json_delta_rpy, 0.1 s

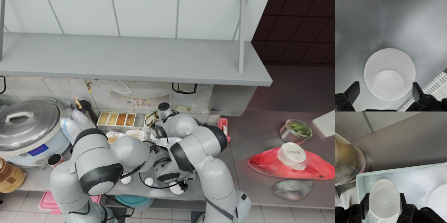R 600 -46 80, 20 -9 -98, -39 -92 1, 51. L 218 -118 47, -1 1 -100, -74 -67 0, 88. Camera -130 -54 1144, 65 1 -76, 4 -100 2

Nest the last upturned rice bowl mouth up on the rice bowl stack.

{"right": {"position": {"x": 0.1, "y": -0.3, "z": -5.5}, "grip": 0.12}, "left": {"position": {"x": 0.1, "y": -0.1, "z": -2.5}}}
